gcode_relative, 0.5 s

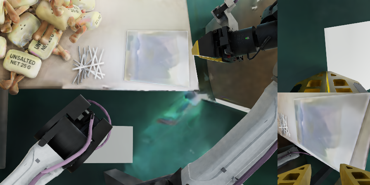R 289 -393 78, 10 62 -77, -9 -77 -63, 35. L 136 -104 -317, -11 -32 -94, -26 -91 34, 0. Camera 149 -26 710, 11 -29 -95, -21 -94 26

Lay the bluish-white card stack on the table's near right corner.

T1 G91 G1 X-0.3 Y0.6 Z-1.0 A0.2 B0.1 C0.3 S35.9
